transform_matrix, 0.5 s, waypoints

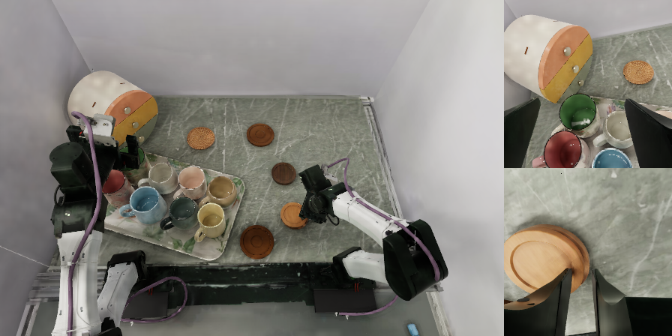R 193 -223 32, 34 -5 -94, -35 -93 -8, 21. L 283 320 332, 99 -5 -15, -8 -98 -16, 92. Camera -177 5 958, 51 -4 -86, -2 -100 4
right matrix: 0.873 -0.350 0.340 0.193 -0.354 -0.934 -0.051 -0.223 0.335 -0.076 -0.939 0.032; gripper: 0.021
left matrix: 0.140 -0.080 0.987 0.283 -0.174 -0.983 -0.055 0.320 0.975 -0.165 -0.151 0.332; gripper: 0.092

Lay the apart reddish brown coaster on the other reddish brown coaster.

right matrix: 0.815 -0.332 0.475 0.193 -0.381 -0.924 0.009 -0.220 0.436 -0.188 -0.880 0.070
left matrix: 0.139 -0.080 0.987 0.283 -0.174 -0.983 -0.056 0.319 0.975 -0.164 -0.150 0.333
